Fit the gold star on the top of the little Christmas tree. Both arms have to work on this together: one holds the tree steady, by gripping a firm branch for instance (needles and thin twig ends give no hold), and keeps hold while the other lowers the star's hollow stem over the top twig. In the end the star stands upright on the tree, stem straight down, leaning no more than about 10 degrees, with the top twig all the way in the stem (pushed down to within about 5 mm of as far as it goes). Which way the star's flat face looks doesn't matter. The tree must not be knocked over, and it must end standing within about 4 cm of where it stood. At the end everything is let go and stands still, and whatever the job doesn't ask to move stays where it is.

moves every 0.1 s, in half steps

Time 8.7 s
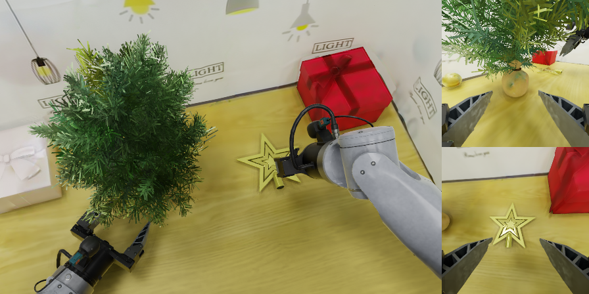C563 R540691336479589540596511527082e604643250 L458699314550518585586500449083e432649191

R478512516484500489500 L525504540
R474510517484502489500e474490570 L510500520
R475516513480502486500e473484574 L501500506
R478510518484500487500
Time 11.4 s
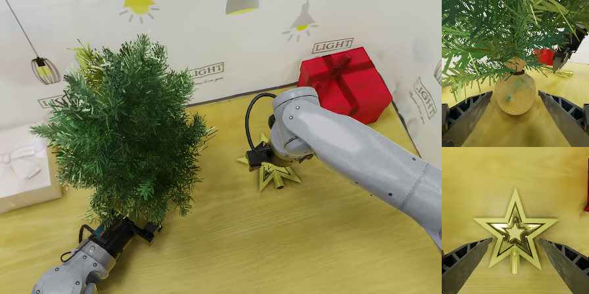C563 R531709341496599514597501523082e592632281 L465703326550517585586500449083e437654203

R496510497e501480516 L506500511
R505500505 L506500509
R503498505 L506500509
L507500514
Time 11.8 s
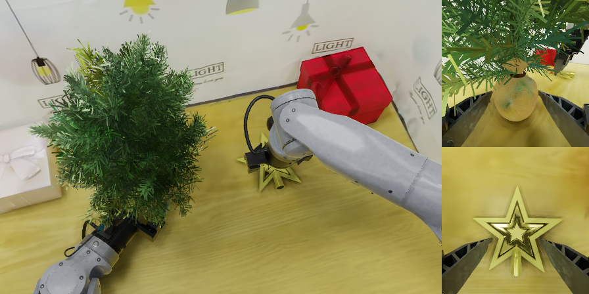C563 R531710341496599514597500523082e592630282 L466703328550517585586500449083e438654204

L507500514
Re504482513 L506500509
Re504482513 L503500505
R505498505
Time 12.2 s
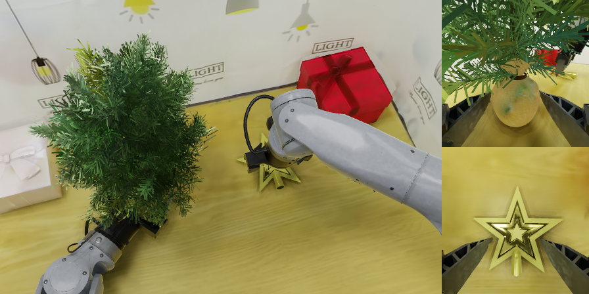C563 R531710341496599514597500523082e592628284 L467703330550517585586500449083e439655206

hold
R501502496
hold
hold
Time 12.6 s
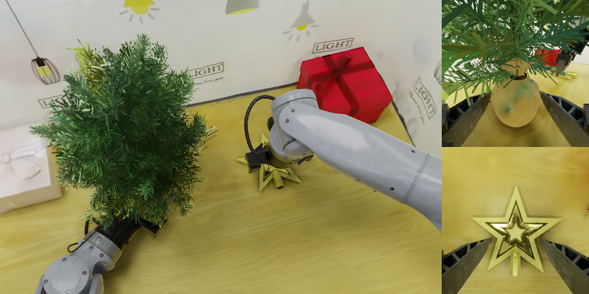C563 R531710341497599514597500523082e593628284 L467703330550517585586500449083e439655206

hold
hold
hold
R498500500500500500470 L500498500500500500484
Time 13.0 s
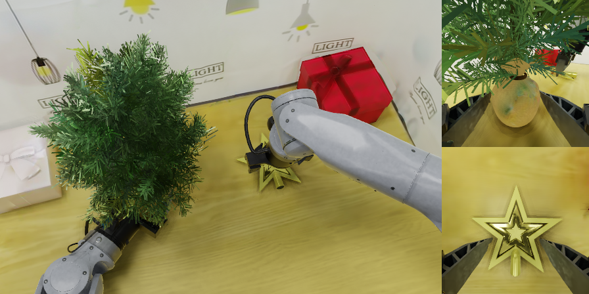C563 R531710341497599514597500523076e593628284 L467703330550517585586500449080e439655206

R498500500500500500470 L500498500500500500484
R498500500500500500481 L500500500500500500490
R500500500500500500488 L500500500500500500493
R500500500500500500488 L500500500500500500494
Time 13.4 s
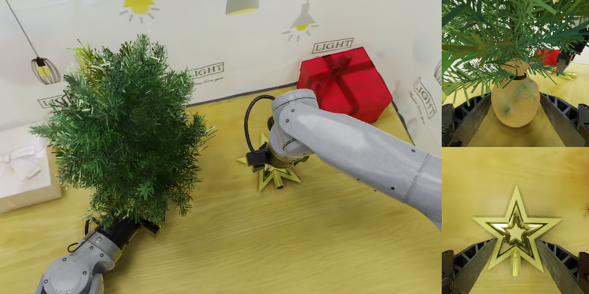C563 R531710341497599514597500523064e593628284 L467703330550517585586500449073e439655206

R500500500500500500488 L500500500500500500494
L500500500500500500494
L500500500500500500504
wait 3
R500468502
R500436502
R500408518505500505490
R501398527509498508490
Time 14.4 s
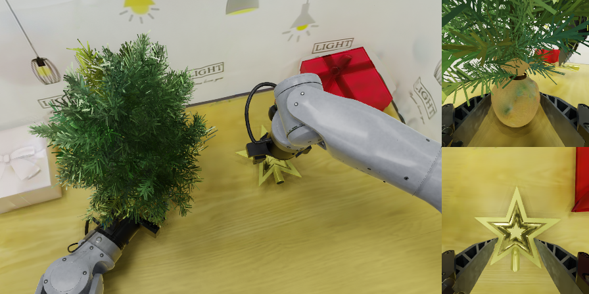C563 R530697342494599514597502523058e596623285 L467703330550517585586500449073e439655206

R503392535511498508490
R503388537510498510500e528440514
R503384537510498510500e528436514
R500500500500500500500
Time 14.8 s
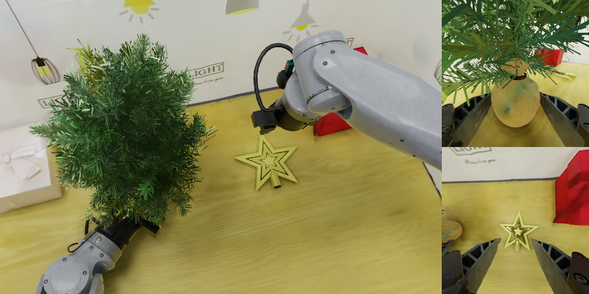C563 R530678348488597519597507524052e600614287 L467703330550517585586500449073e439655206

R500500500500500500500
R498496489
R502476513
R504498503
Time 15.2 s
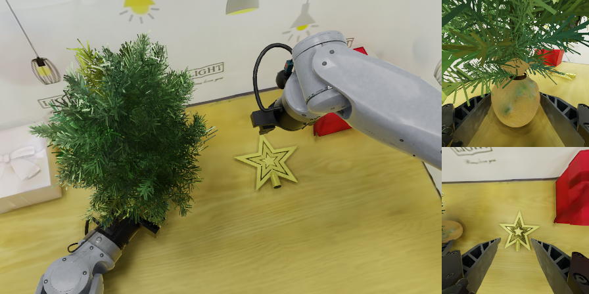C563 R529678347487597518597508525052e600614287 L467703330550517585586500449073e439655206

hold
hold
R504528493499502496530
R503556486495504493530
R498570477493504493518
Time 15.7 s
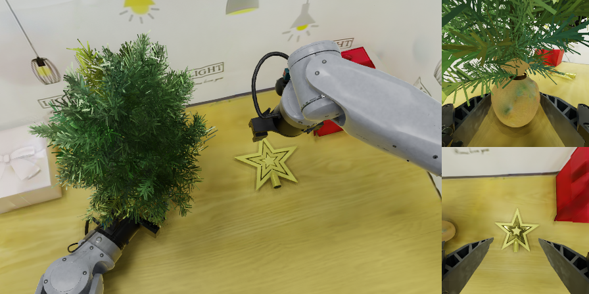C563 R530685346491598518597505523080e599616287 L467703330550517585586500449073e439655206

R496560481495502493500
R497548483495502495500e489502506
R496526491e494492509
R500518498
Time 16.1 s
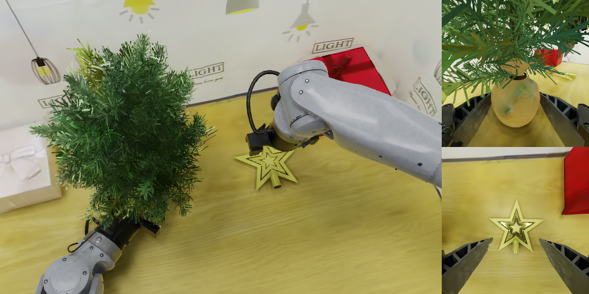C563 R530693343494599515598502522081e597617288 L467703330550517585586500449073e439655206

R498518498500502498500
R500524492
R497522493498500498500
R499520496
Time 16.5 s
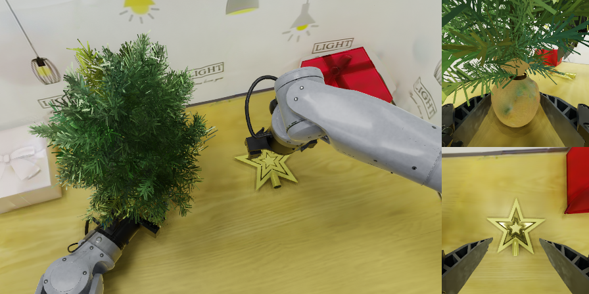C563 R530696342496599515598501521081e596618288 L467703330550517585586500449073e439655206

R497518495498502498500
R499516494e493496507
R497516493496500497500e493494507
R500508500
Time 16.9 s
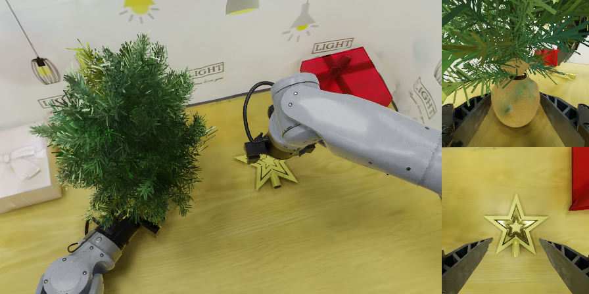C563 R530699341497599514598500520081e595618289 L467703330550517585586500449073e439655206

hold
hold
hold
R498518498
R500532498
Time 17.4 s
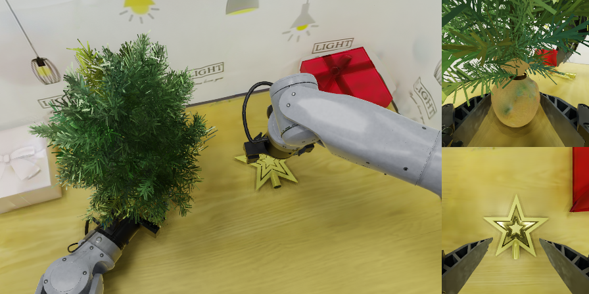C563 R530701342498599514598499520081e594618289 L467703330550517585586500449073e439655206

R499538494
R499524494
R499520496
R500520500
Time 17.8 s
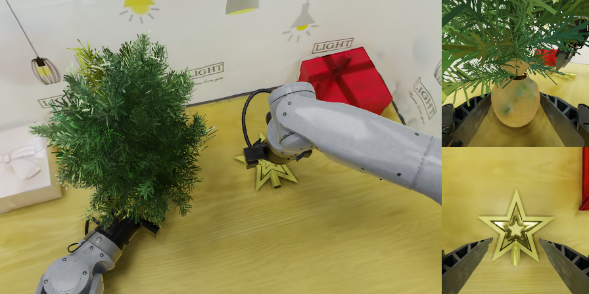C563 R530705341498599514598499521081e593620288 L467703330550517585586500449073e439655206

R500520500
R498514500
R498514500
R498516500
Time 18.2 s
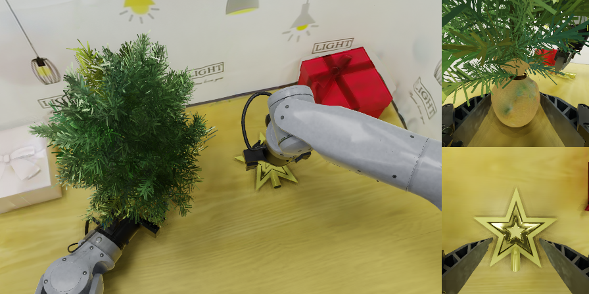C563 R530708342498599514598499520081e592621288 L467703330550517585586500449073e439655206

R498518498
R498512498
R498506498
hold
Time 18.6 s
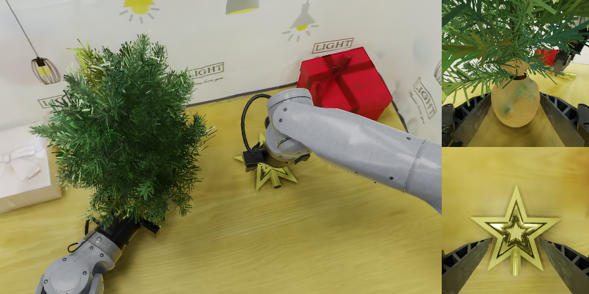C563 R530710342498599514598499520081e592622288 L467703330550517585586500449073e439655206

hold
hold
R500502500502500502471
R500502500502500502471
R502502498500500500482
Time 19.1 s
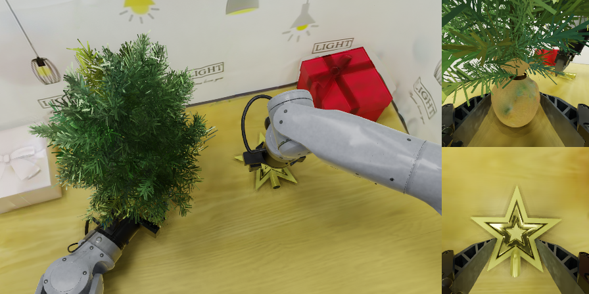C563 R529711342497599514598500520064e592622288 L467703330550517585586500449073e439655206

R502500500500500500488
R502500500500500500488
R500500500500500500488
R500480500
R500460500
R499466506
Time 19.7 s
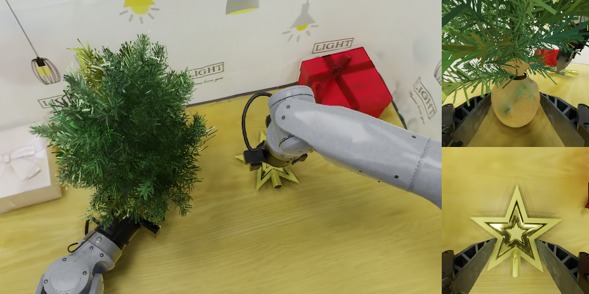C563 R530707341497599513598500520064e593621288 L467703330550517585586500449073e439655206

R499486506
hold
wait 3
R500464502
R499432504
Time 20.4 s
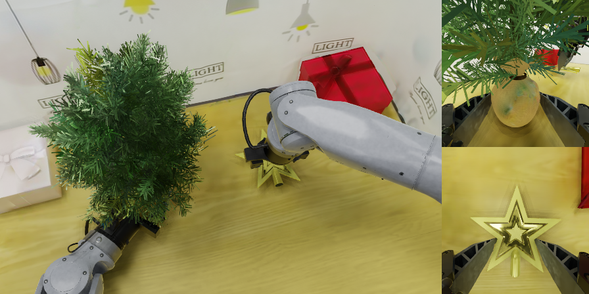C563 R530702341497599513598500520064e595619288 L467703330550517585586500449073e439655206

R498400518505498507490
R501390525508498510490
R506380530512498511490
R506378530512498513490
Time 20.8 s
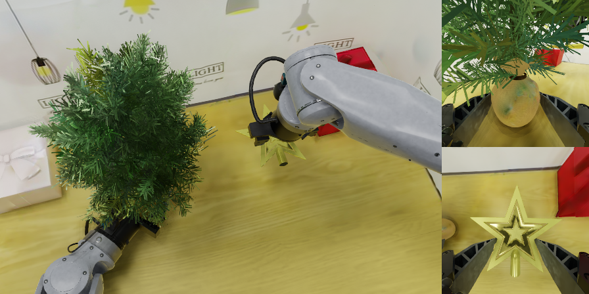C563 R530681344490598517597506522064e600611288 L467703330550517585586500449073e439655206

R506376530512498513490
R504378529512498513490
R495376525511496515490
R489376524513496515490
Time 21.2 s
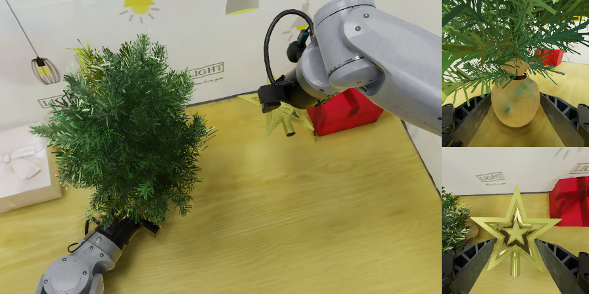C563 R529657348480595523596514525064e605603287 L467703330550517585586500449073e439655206

R476378516515494515490e512450500
R467378510517490516490e510450502
R456380503519488516490
R447384498519488516490
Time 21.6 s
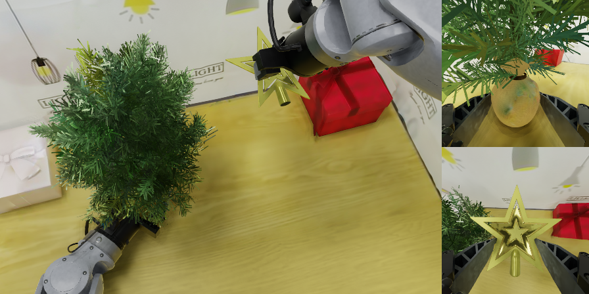C563 R522634350468589532592521533064e607595288 L467703330550517585586500449073e439655206

R437392489521486517490
R427394485521484518490
R421400478521482518490
R419404476523480519490
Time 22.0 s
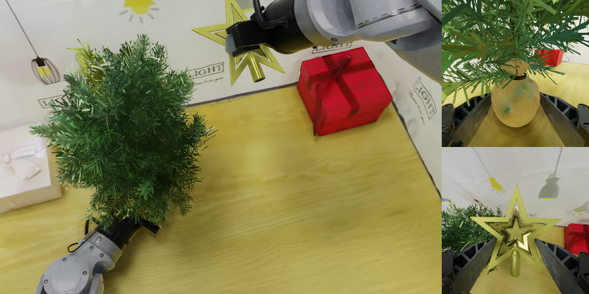C563 R508613347454579540585526546064e604592290 L467703330550517585586500449073e439655206

R418414473524478521490e488488510
R422422474526478524490e488494508
R431434476526478522490
R436444475524478521490
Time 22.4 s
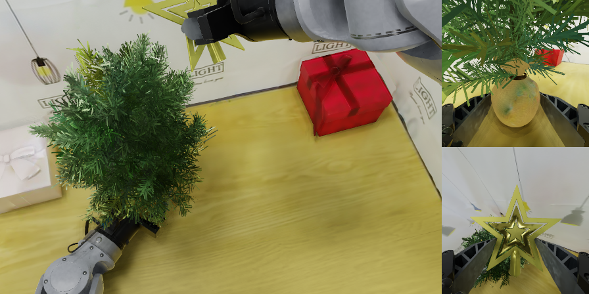C563 R494598343436562545572527564064e603592291 L467703330550517585586500449073e439655206

R442458476522480523490
R446466477522480523490
R451478480522478523490
R455482481522478523490
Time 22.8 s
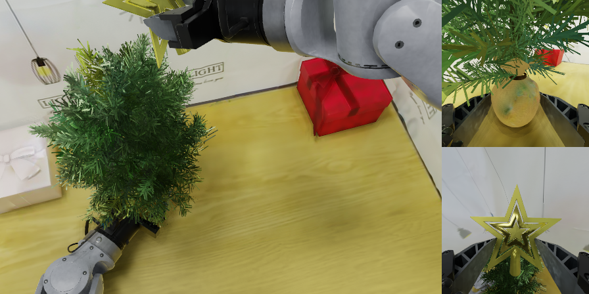C563 R483590339421542544557525578064e602597291 L467703330550517585586500449073e439655206

R463490482520480522490
R465494483522480523490
R468500485522480523490
R470502486520480522490
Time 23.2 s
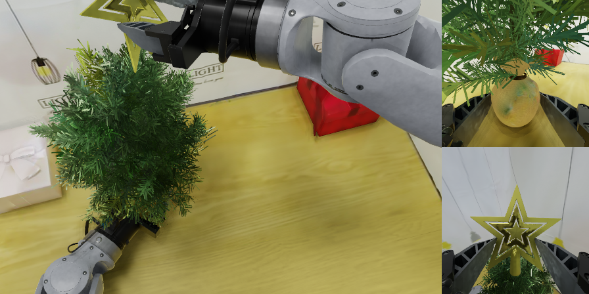C563 R476587336410522538542519589064e603603289 L467703330550517585586500449073e439655206

R472504488518480522490
R471504490520482522490
R483508494510490512490
R483508494508490512490
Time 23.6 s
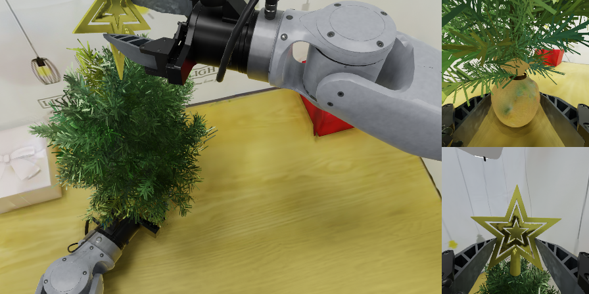C563 R471586333404503528528511595064e602608288 L467703330550517585586500449073e439655206

R481496494513488515490
R479504494512488513490
R486502497507492507490
R488502498505494507490
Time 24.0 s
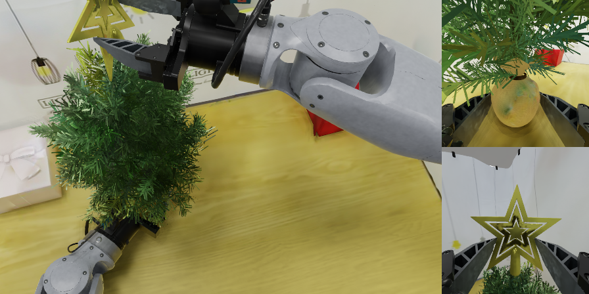C563 R468586332403494522521505598064e600610289 L467703330550517585586500449073e439655206

R487498495508492510490
R485502495508490510490
R484502497508490510490
R488502498507494507490
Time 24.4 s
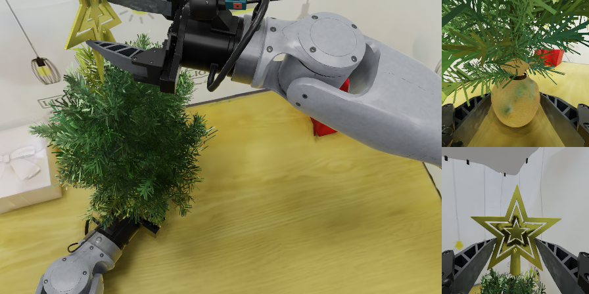C563 R466585331402485514515499599064e598612290 L467703330550517585586500449073e439655206

R492502498
hold
hold
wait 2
R492516498
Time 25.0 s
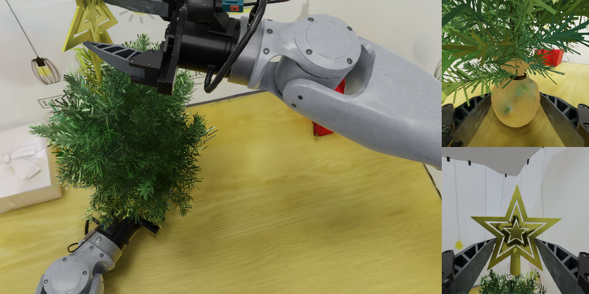C563 R465586331402484514514499599064e597613290 L467703330550517585586500449073e439655206

R484530497
R484536497
R490532498500502502490
R496528501
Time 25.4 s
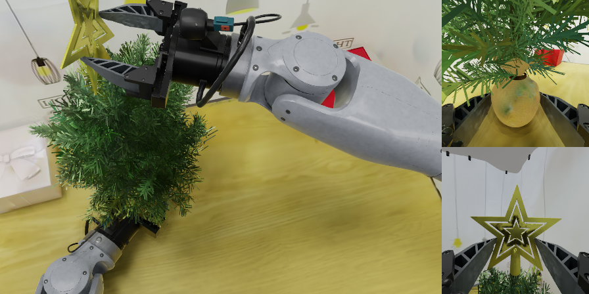C563 R463592330402483514515498599064e595616290 L467703330550517585586500449073e439655206

R498528500
R500526502
R500526500
R500526500
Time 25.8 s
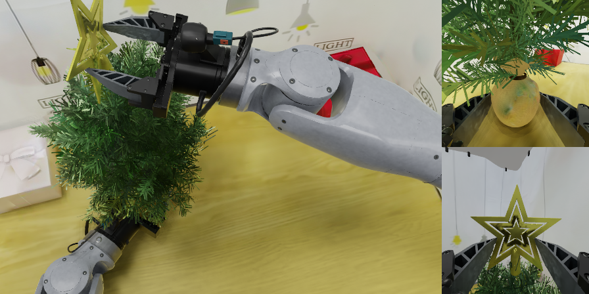C563 R462597330403483515515498599064e595617289 L467703330550517585586500449073e439655206

R500524500
R500520500
R500512500e497514495
R500512500e497514495
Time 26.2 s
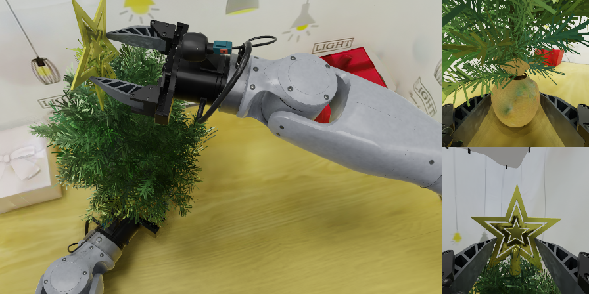C563 R462600330402484514515498599064e595619288 L467703330550517585586500449073e439655206

R500512502
R500514500
R500518500
R500516502
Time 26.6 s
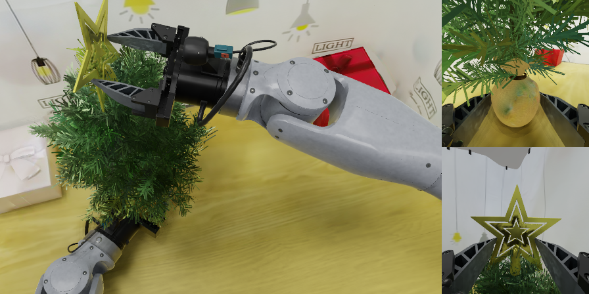C563 R463601330403482514515498599064e595620287 L467703330550517585586500449073e439655206

R498514502
R498512502
R500510500
R500512502
R500512502
R500510502
R500510500
R500510500
R500508500
R500508500
R500508500
R500508500
R500508500
R500508500
R500508500
R500504500
R500498500
R500494500
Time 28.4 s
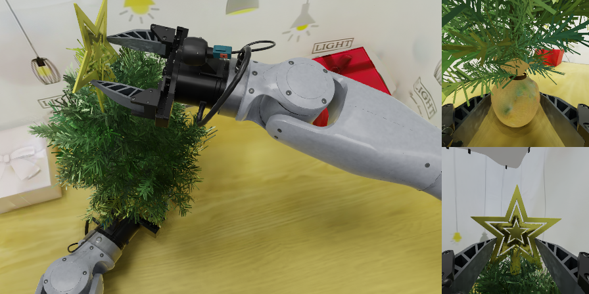C563 R462601330403483514515499599064e595620288 L467703330550517585586500449073e439655206

R500488500
R502488500
R502490500
R502490500
